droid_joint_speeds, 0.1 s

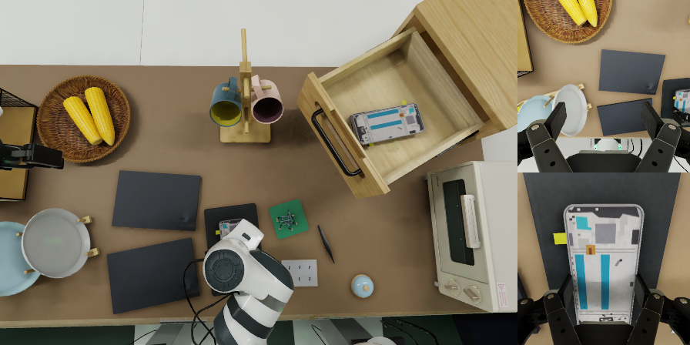R joints 29 18 21 -116 -8 132 49, 380 72 28, 0 0 -100, 11 -99 0, 76. L joints -10 3 9 -85 0 90 2, 571 412 355, 3 0 -100, 0 -100 0, 88. Camera 468 28 873, 16 -4 -99, -2 -100 3

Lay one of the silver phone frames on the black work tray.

[0.02, 0.05, -0.02, 0.00, -0.02, 0.05, 0.01, 0.32, 0.00, 0.00, 0.00, 0.00, 0.00, 0.00, 0.00, 0.00]
